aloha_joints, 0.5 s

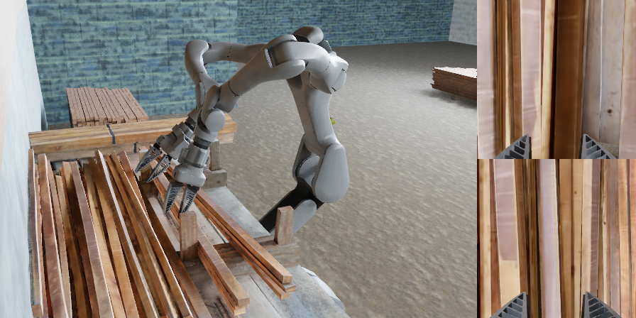R joints 28 -37 -115 -127 80 -68 -46, 455 -91 219, 75 3 -66, 66 -2 75, 46. L joints -52 39 139 -120 -64 49 -5, 416 183 179, 41 0 -91, -91 -1 -41, 42. Base. Camera 760 1645 908, -34 -88 -34, -93 36 0
[-0.904, 0.686, 2.434, -2.088, -1.114, 0.849, -0.085, 0.35, 0.496, -0.651, -2.014, -2.209, 1.398, -1.183, -0.806, 0.38, 0.000, 0.000, 0.000]

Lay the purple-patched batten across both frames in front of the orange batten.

[-0.865, 0.749, 2.526, -1.998, -0.951, 0.720, -0.076, 0.36, 0.368, -0.457, -2.014, -2.055, 1.494, -1.134, -0.998, 0.39, 0.000, 0.000, 0.000]
